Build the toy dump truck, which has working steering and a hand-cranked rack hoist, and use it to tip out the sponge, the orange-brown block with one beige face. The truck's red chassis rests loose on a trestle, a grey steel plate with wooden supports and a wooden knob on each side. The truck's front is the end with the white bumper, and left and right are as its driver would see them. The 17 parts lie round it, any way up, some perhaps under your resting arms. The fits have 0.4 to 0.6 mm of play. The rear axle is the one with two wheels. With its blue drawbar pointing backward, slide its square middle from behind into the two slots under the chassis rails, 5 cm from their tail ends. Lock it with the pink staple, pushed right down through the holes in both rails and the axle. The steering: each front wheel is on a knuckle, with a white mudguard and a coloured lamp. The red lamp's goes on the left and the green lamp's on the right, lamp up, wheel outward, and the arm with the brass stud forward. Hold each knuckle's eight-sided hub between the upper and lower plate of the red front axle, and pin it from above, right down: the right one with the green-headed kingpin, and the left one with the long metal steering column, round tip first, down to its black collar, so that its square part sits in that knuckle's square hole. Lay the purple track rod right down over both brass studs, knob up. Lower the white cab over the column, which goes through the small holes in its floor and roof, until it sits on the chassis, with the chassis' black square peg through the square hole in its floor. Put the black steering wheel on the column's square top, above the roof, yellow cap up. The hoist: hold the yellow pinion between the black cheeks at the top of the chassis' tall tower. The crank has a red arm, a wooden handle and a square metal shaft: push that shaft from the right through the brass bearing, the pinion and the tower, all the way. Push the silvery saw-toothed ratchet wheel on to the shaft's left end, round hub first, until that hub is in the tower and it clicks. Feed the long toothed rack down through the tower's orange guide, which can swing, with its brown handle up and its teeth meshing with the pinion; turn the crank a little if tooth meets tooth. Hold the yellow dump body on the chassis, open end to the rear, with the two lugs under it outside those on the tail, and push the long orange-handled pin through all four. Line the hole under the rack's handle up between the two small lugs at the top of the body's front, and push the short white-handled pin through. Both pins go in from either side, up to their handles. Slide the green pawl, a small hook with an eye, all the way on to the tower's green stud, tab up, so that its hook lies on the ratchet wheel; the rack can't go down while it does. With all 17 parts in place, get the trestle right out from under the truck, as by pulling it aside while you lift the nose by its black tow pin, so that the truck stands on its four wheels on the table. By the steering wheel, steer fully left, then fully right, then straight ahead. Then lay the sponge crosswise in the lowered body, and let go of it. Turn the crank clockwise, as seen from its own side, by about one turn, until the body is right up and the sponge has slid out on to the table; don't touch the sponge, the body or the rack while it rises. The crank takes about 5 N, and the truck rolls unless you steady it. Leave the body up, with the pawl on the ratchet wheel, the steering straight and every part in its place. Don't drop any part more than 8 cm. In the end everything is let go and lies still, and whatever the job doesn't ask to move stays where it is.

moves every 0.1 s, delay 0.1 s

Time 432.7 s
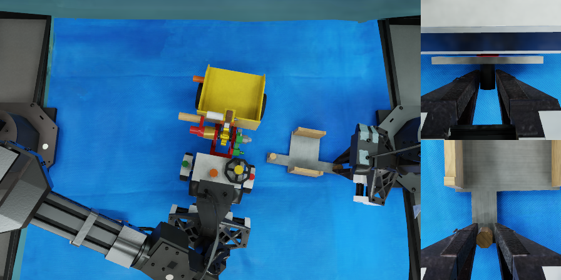C576 R571658272455589507517501598019 L503658252509585552598500482018

hold
R498499500
R498498500
R498498500
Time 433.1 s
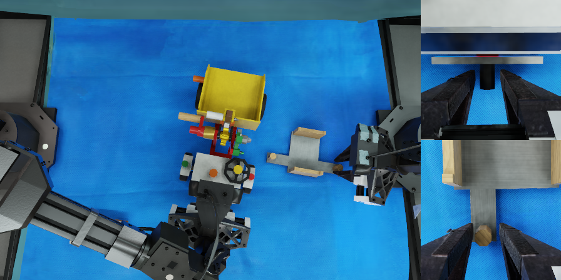C576 R571658272455589507517501598023 L503658252509585552598500482022

hold
R499487500 L500497497
R499475500501499502500 L499493495
R493468499499497507500 L499491493
R488466497498495511500 L501487492
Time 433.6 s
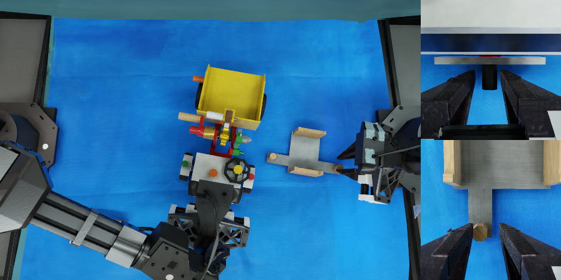C576 R571653273454588507515500599023 L502658252508584553599501483022

R482472496498492515500 L495480486500503500500
R478479497498490518500 L490474483500506500500
R474483497499488519500 L478476483500513501500
R474485498500487519500 L467481485500519503500
